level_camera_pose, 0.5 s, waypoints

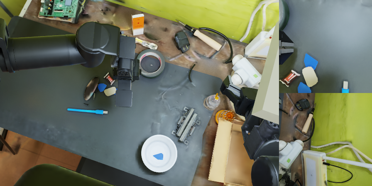R 293 649 216, 17 59 79, 98 1 -21, 107. L -39 820 281, 0 100 4, -100 0 4, 5. Camera 873, 0 96 27, 100 0 0
R573662304517559579598501479107 L490705320500600504400500504005

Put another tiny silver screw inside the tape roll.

L506705337500600503401500485000
